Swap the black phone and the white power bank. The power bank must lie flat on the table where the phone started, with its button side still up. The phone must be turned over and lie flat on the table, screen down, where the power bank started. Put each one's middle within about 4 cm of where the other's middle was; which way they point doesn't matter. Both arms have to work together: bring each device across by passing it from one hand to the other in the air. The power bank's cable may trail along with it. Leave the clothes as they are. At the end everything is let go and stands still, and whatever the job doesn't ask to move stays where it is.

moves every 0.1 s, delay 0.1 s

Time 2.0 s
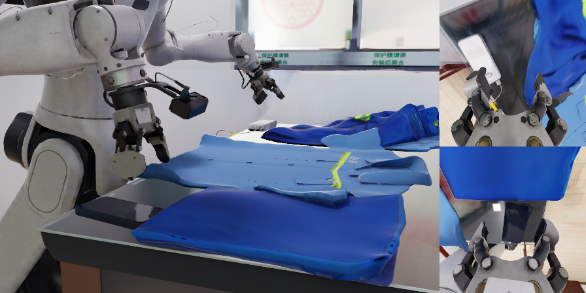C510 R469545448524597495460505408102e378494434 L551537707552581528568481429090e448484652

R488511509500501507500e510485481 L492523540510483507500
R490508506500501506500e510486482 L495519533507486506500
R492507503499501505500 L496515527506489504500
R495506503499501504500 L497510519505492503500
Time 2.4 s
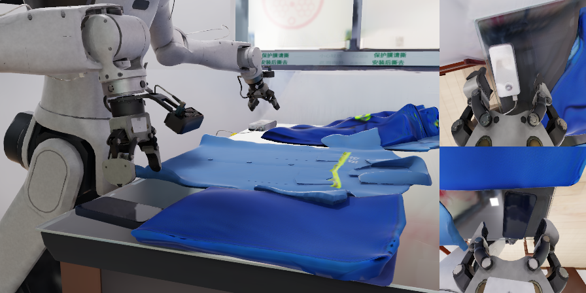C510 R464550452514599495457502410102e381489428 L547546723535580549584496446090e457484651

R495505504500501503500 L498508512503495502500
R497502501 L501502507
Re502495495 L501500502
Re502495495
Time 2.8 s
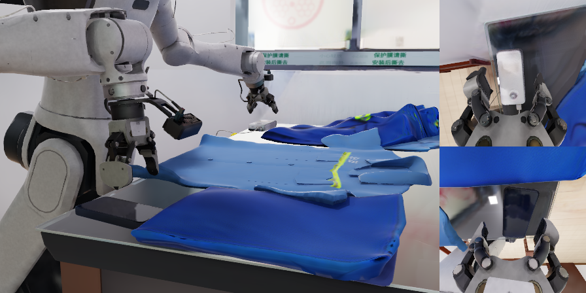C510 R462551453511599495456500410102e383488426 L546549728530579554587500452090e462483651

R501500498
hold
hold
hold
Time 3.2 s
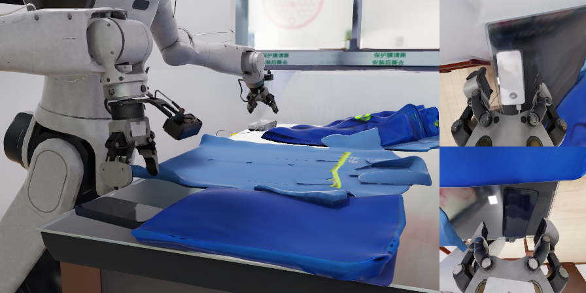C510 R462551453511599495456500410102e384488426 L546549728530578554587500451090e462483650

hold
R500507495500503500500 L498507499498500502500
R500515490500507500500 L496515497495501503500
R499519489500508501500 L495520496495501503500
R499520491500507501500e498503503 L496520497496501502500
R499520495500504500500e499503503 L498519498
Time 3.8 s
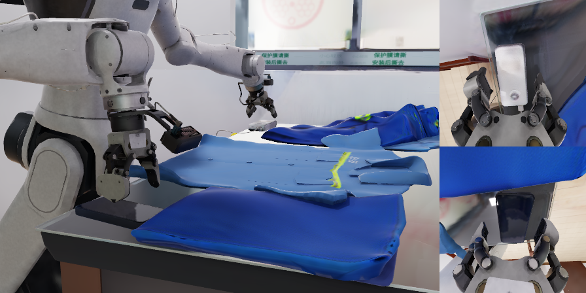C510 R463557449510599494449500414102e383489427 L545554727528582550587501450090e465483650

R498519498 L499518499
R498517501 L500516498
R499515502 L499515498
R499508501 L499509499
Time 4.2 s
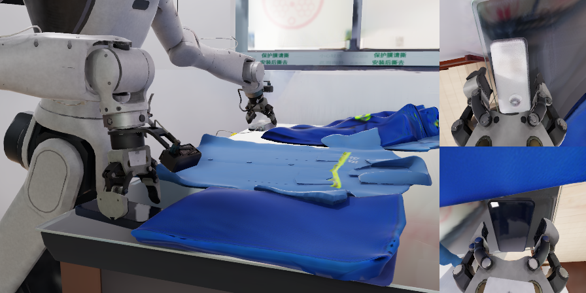C510 R462564448510599493447500415102e382491429 L545561727528583549586501450090e468484648

R499503501 L499504499
hold
hold
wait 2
R500500500500500500460 L500501499500500500460
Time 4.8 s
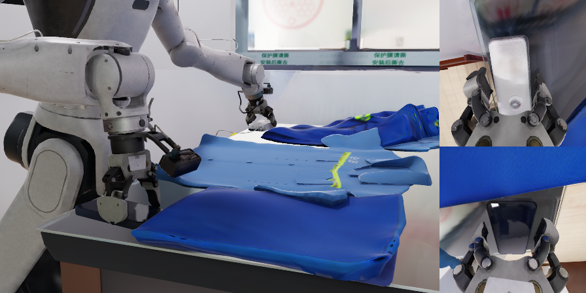C510 R462565448510599493447500415102e382492430 L545562726528583549587501450090e469484648

R500500500500500500460 L500501499500500500460
R500500500500500500460 L500501499500500500460
R500500500500500500460 L499501499500500500460
R500500500500500500460 L499501499500500500460
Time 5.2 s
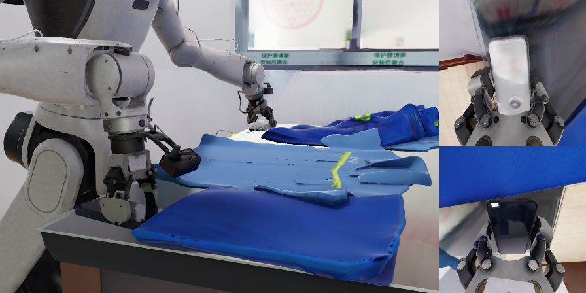C510 R462565448510599493447500415085e382492430 L545562726528583549587501450078e469484648

R500500500500500500460
hold
hold
R501491499 L500491500
R503482498 L500482500
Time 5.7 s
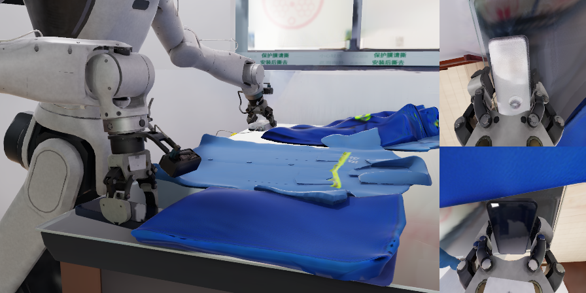C510 R462565448509599494447500415085e382491429 L544562726528583549587501450078e467484648

R509466497500500498490 L500468499
R512456497501499497490 L501459497
R521458505505496491490 L497468484502500499490
R529463513508494485490 L492480472
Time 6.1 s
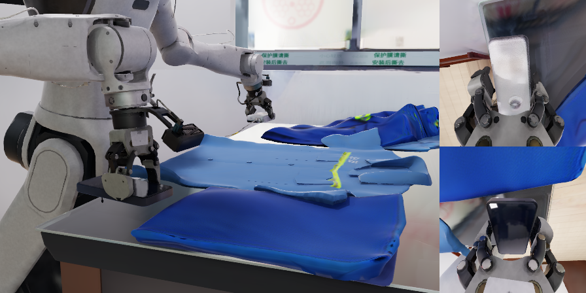C510 R465552449512599497448503415085e383488426 L542552723526583548587501451078e460484650

R532470523512493481490e487504509 L485492457501500499490
R534475528514493479490e485510516 L482495451501498499490
R533477528514493479490 L481496444
R534476530515492478490 L481495443501499499490
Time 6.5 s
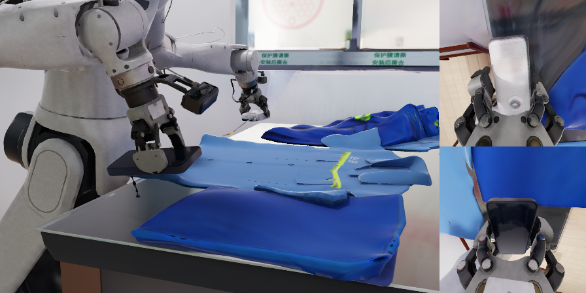C510 R479541458538591516463531412085e379490430 L535550705525583549589501454078e445488648

R535476530516492478490 L482495446e471515481
R535477529516493479490 L484497449501500500490e477521473
R536476531518493480490 L487499457
R537474534519493481490 L492501463500499498490
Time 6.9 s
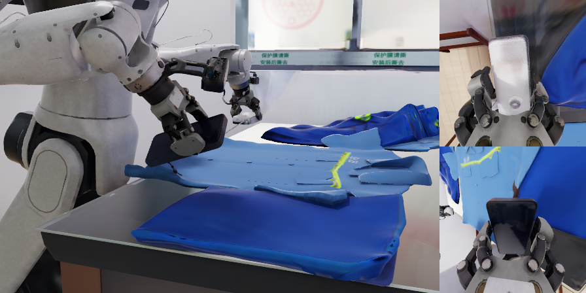C510 R493531471560569542489558420085e379499440 L526550684523583551590502456078e433494640

R539473538521493483490 L497512478e496524465
R539472541523493485490 L502523488
R539472544525493488490 L502522496
R539472546526493490490e543524532 L502517500e506515475
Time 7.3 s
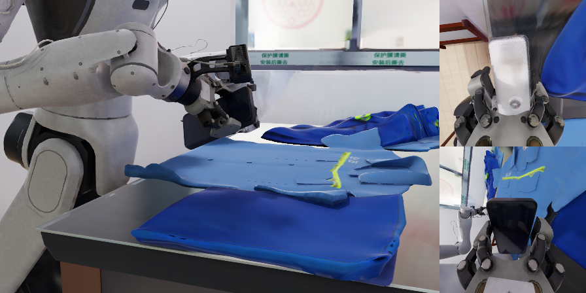C510 R508521487566537565512580442085e389509449 L523557675523583551590502457078e431502628

R538472548526493493490e546521535 L503512501e508515474
R537471550527493496490 L503510500
R534473547526493496490 L504503502
R531475544524493497490 L502500501e507507485
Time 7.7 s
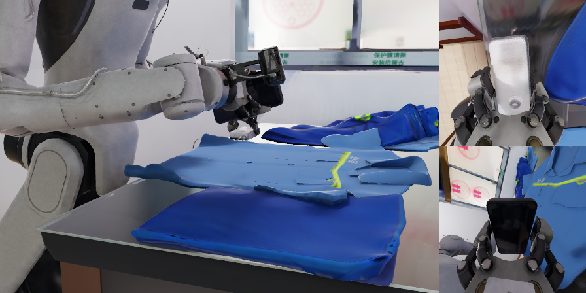C510 R523511507561504579524594477085e406516462 L524562675524583551590501457078e433507620

R526480536519494498490 Le507508482
R521481530516495498490
R515486521511497498490
R510490516508498498490
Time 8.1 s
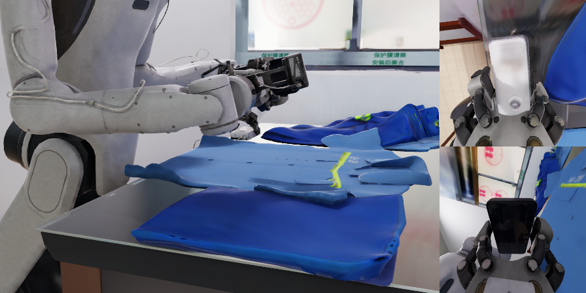C510 R532505520555482582527596504085e418517472 L524562675524582551590501457078e435509615

R505493507504499499490 Le506505488
R502496503 Le506505488
R501496500
R501496500
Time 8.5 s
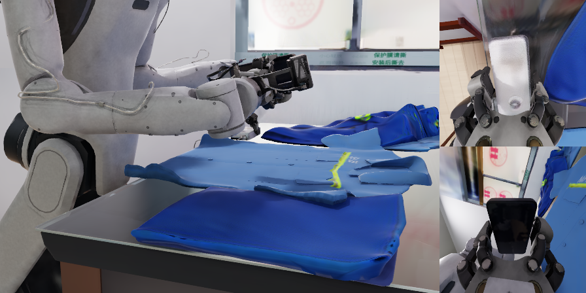C510 R534504523554477581527596509085e421516474 L524562675524583551590501457078e435510614

R500497500
R500497500
R500497500
R500497500
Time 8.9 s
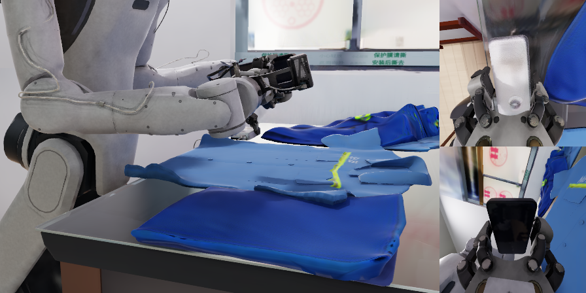C510 R534503523554477581527596509085e421516474 L524562675524583551590501457078e436510613

hold
hold
hold
hold
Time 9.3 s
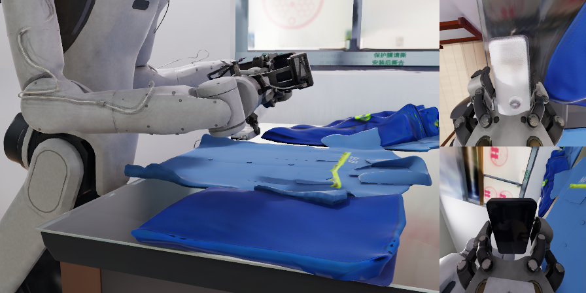C510 R534503523554477581528596509085e421516474 L524562675524583551590501457078e436510613

hold
hold
hold
hold
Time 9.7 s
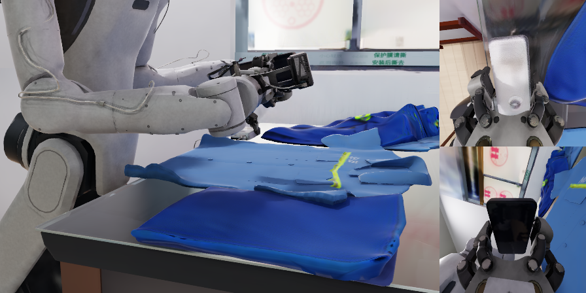C510 R534503523553477581528596509085e421516474 L524562675524583551590501457078e436510613

hold
hold
hold
hold
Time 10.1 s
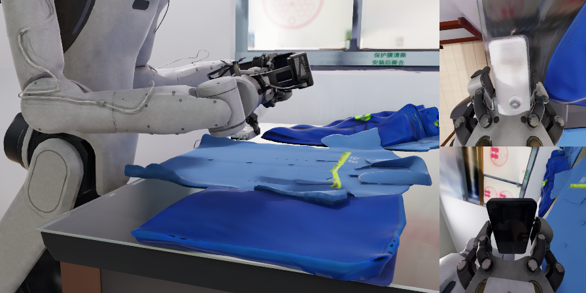C510 R534503523553477581528596509085e421516474 L524562675524583551590501457078e436510613

hold
hold
hold
hold
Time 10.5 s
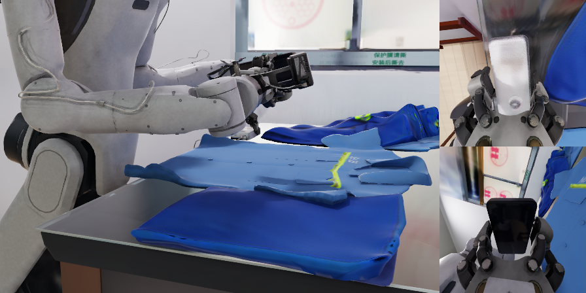C510 R534503523553477581528596509085e421516474 L524562675524583551590501457078e436510613

hold
hold
hold
L500500501500500500523
L500500501500500500523
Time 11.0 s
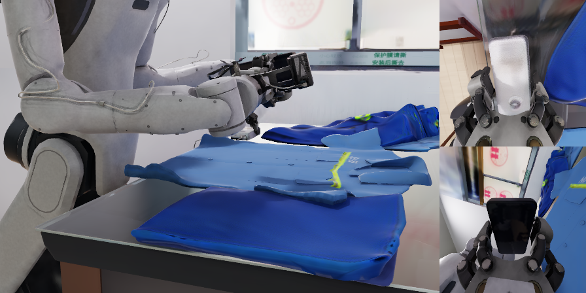C510 R534503523553477581528596509085e421516474 L524562675524583551590501457079e436510613

L500500500500500500519
hold
hold
hold
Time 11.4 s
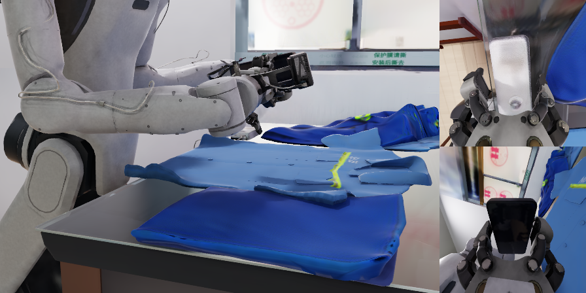C510 R534503523553477581528596509085e421516474 L524562676523583551590501457099e436510613

hold
L501491500
L501482500
L501467501
L500458500500501499500e501499503
L501457490500507495500e491500493
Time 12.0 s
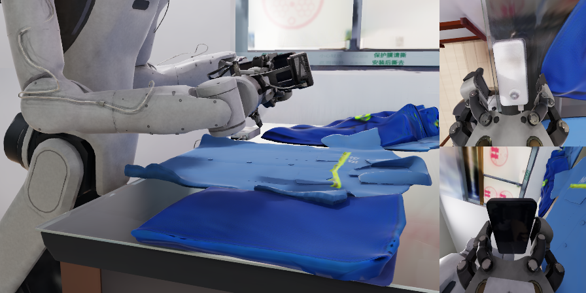C510 R534503523553477581528596509085e421516474 L524554675523583550590501457099e434509615

L502462477498511491500
L498475465496516489500
L498483460496520487500
L495487456495521487500
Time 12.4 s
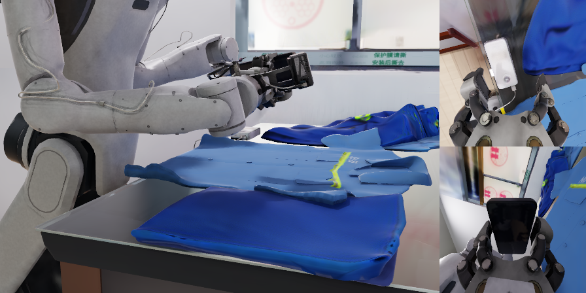C510 R534503523553477581528596509085e421516474 L526540663544580540578487439099e427508610

L495486455495521487500
L495486456495521487500
L495487455495521487500
L495487455494521487500e467479496
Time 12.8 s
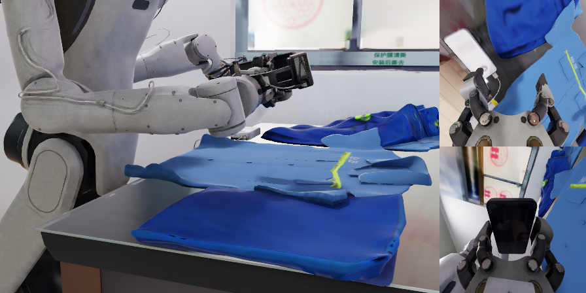C510 R534503523553477581528596509085e421516474 L526534643569571514549468419099e412503600

L495486454494521487500e470478504
L495487452494522489500
L497487448492523490500
L499486446490523492500
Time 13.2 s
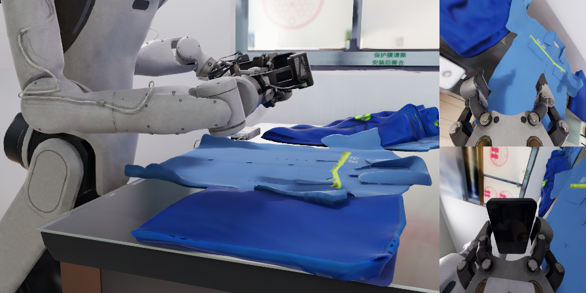C510 R534503523553477581528596509085e421516474 L525527622581555482513454412099e402496601

L499485444489523494500e498494525
L501484441488523497500e505498530
L501486440487523499500
L503483439486523501500
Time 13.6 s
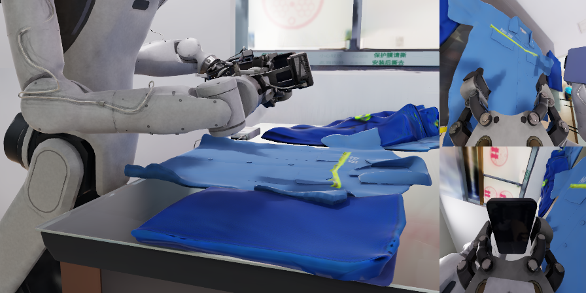C510 R534503523553477581528596509085e421516474 L525520598573543447480439423099e404495609

L504483439486522503500
L505482439486522504500
L505482439485522507500
L505481439485522508500
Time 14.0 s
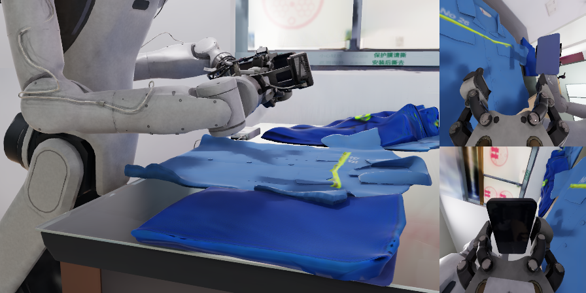C510 R534503523553477581528596509085e421516474 L526514572549532419464423447099e417501618

L506481439485521508500
L506483444486519507500e555509513
L505484448487518507500e554505511
L503489458491516506500
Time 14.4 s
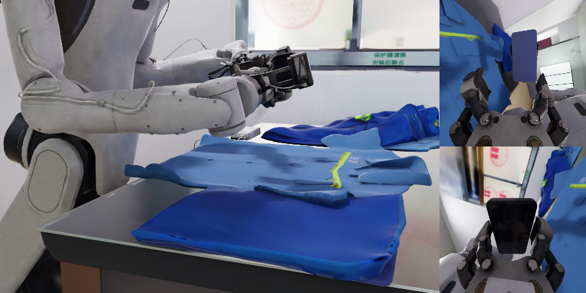C510 R534503523553477581528596509085e421516474 L527506549520517404463410476099e437506622

L503489464492513505500
L503492475494508504500
L502494483496506502500e521496507
L501497492498503501500e513495511
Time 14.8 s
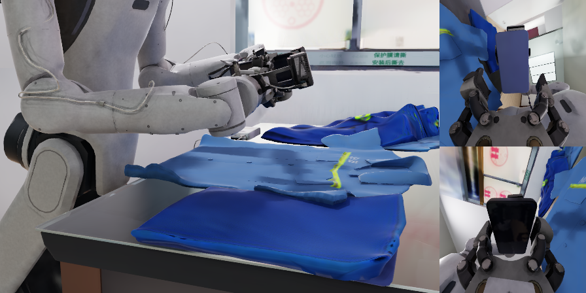C510 R534503523553477581528596509085e421516474 L528503536504508400467406492099e451508621

L500501498
hold
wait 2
L497502494
L493503487
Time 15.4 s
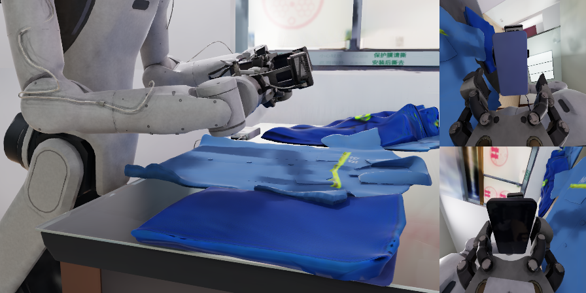C510 R534503523553477581528596509085e421516474 L528503534502507400467406493099e454507623

L490503484
L490503484e498500501
L491504485e499499502
L491505487
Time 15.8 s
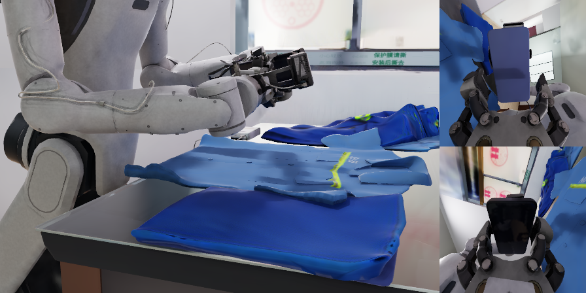C510 R534503523553477581528596509085e421516474 L525504528502507400467406493099e452508622

L492503489
L493502490500501500500
L496501494
L499500498
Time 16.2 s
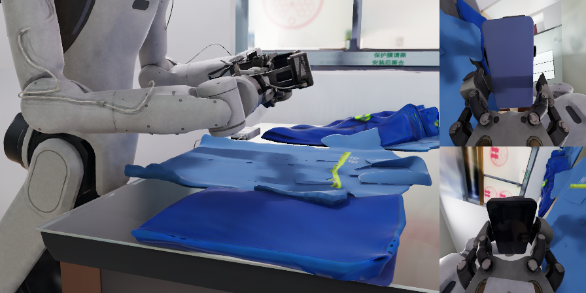C510 R534503523553477581528596509085e421516474 L522505524501507400467406493099e452508622

hold
hold
L500499499500500500460
L500499499500500500460
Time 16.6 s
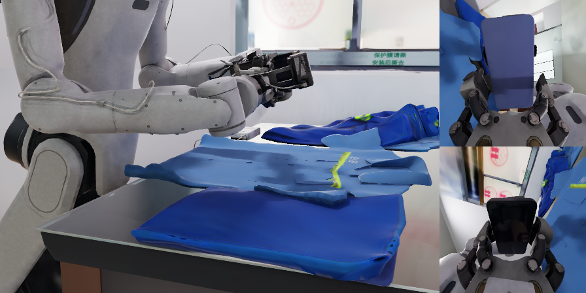C510 R534503523553477581528596509085e421516474 L522505524501507400467406493094e452508622

L500499499500500500460
L500499500500500500460
L500500500499500500460
hold
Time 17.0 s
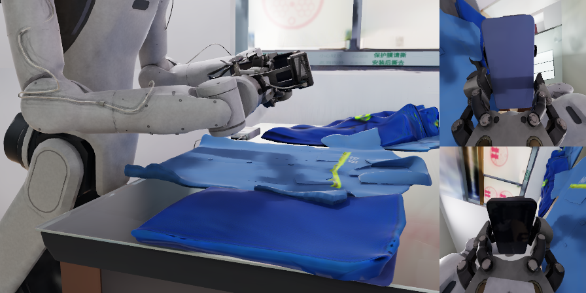C510 R534503523554477581528596509085e421516474 L522505524501507400467406493089e452508622

hold
hold
hold
R500500500500500500514
R500500500500500500514
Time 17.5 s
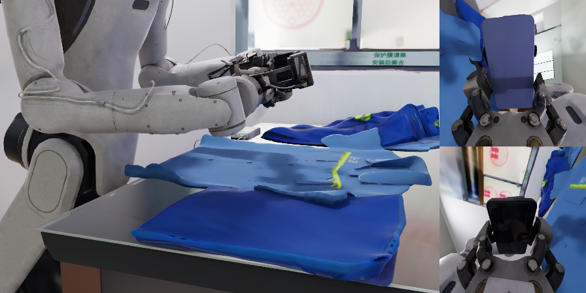C510 R534503523554477581528596509085e421516474 L522505524501507400467406493089e452508621

R500501500500500500511
hold
hold
hold
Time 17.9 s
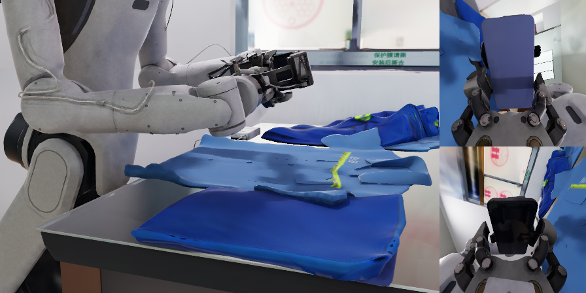C510 R534502523553477581528596509097e421516474 L522505524501507400467406493089e452508622

hold
L504498508
L508496516
R497502493 L511499531503496502490
R493503486 L512501541505493505490
R497503481502503504500 L509506552508488509490
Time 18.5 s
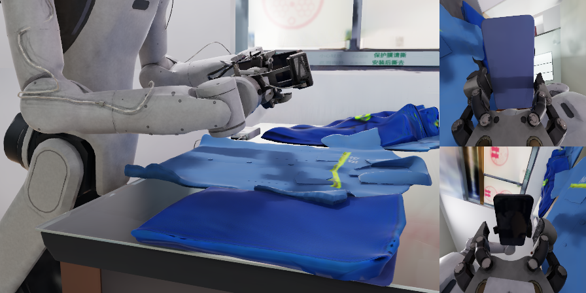C510 R533503522553477581528596509097e421516474 L526504532504508400470405491089e450506625

R503502481503505506500 L508509559510485511490
R509499485504507508500 L506511563511484512490
R513498487505508510500 L507511564511483512490
R513496489505508510500 L507510564511483512490
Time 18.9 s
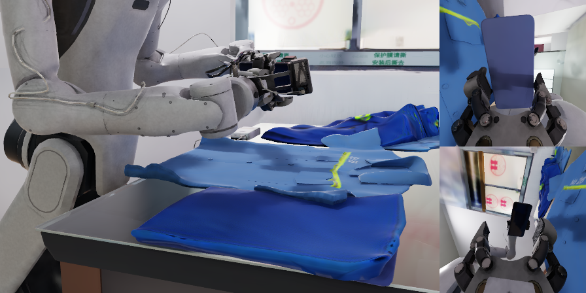C510 R535504515561479576519598512097e418517474 L529508556522524405491404474089e439500635

R514496489505508510500 L507510564511483513490
R514496490504509510500 L507510564511484512490
R515497491504509510500 L506509563511484512490
R515497492503510509500 L506509563512484512490
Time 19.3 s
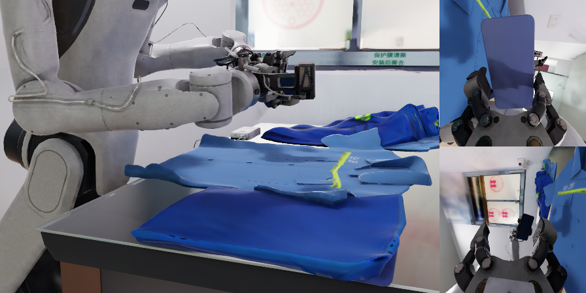C510 R542503511573485567505599516097e417517477 L532513582537543418517410460089e430492641

R515498493502511508500 L506510564512485511490
R515499496501511508500 L507511565513486509490
R515501498500511508500 L507511565513487509490
R515501501498511507500 L506511564513488509490
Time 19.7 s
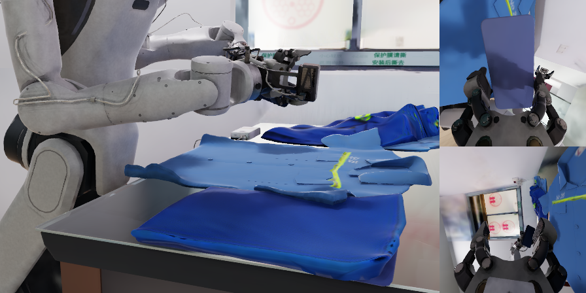C510 R548503508584495553495598518097e417517482 L534517608545562436540422453089e428486646

R515502503497511506500 L506511564514489508490
R514502505496511506500 L505511564515490507490
R514504506495511506500 L506511564515490507490
R514503507495510505500 L506511564516491506490
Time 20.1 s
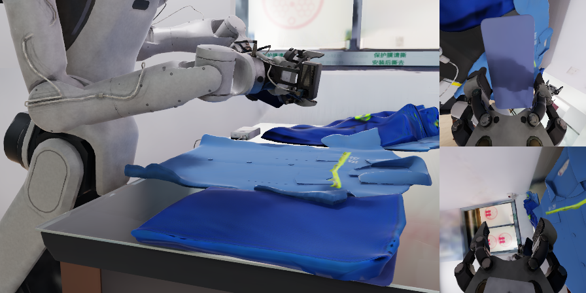C510 R555506508592507538488598513097e419516489 L537522634546578457557437446089e430479652

R514504507495510505500 L506511564517493505490
R514505507494511505500 L505512564517493505490
R514505508494511505500e512496507 L505512564517494505490
R514504508495509505500e514496503 L505512564517494505490
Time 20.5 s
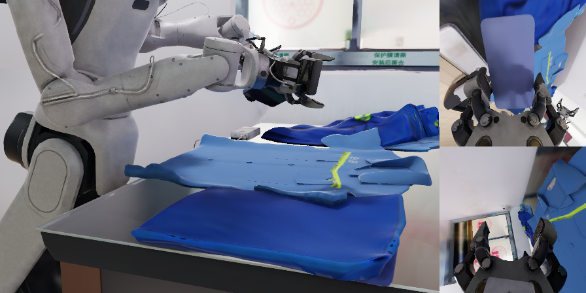C510 R561508509596517521482598507097e423515495 L539527660542589482567456440089e434472657

R513504507494508505500 L505512564517494505490
R511503505495507504500 L505512563516495505490
R508501506497505502500 L505511563517495504490
R504501503499503501500e506500491 L506511563517494504490
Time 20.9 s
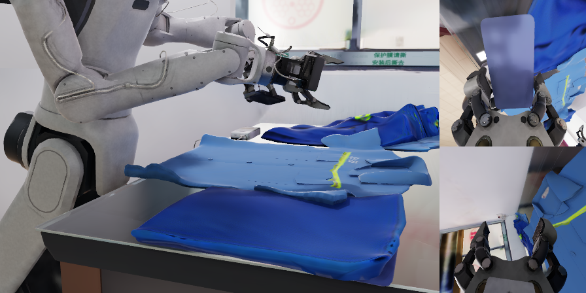C510 R566510511597524508476597502097e428513497 L541533687537593507574475438089e442467660

R501500502e504503485 L506511562516494505490
L506512557515495504490
L505513551514495504490
L503525536510496503490
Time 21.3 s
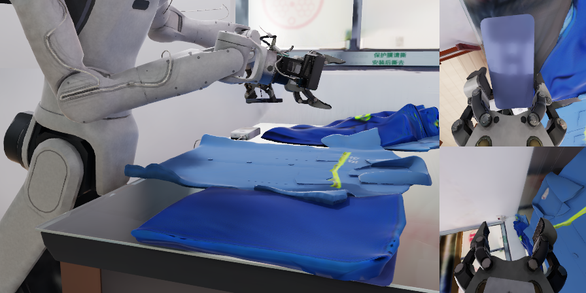C510 R566510512597524506476597502097e429513495 L542539711530591530580494440089e452465661

Re502502488 L504534524507498502490
Re502502486 L502537510503499501490
L503532503
L502524500
